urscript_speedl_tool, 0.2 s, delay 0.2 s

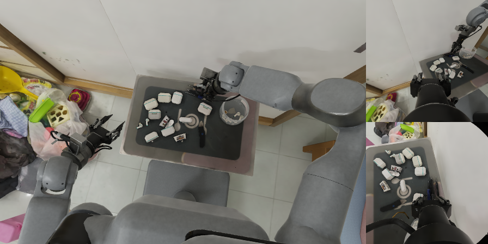R 95 996 336, -25 97 8, 31 0 95, 22. L -254 851 195, 35 65 68, 87 4 -49, 54. Camera 1023, 0 98 21, 100 0 0

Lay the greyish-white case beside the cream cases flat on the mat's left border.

speedl(in_tool([-0.081, -0.036, -0.251, 0.06, 0.47, -0.09]), a=5) # right
rq_move(194) # right
speedl(in_tool([0.011, 0.043, 0.093, -0.34, -0.35, 0.49]), a=5) # left
rq_move(101) # left
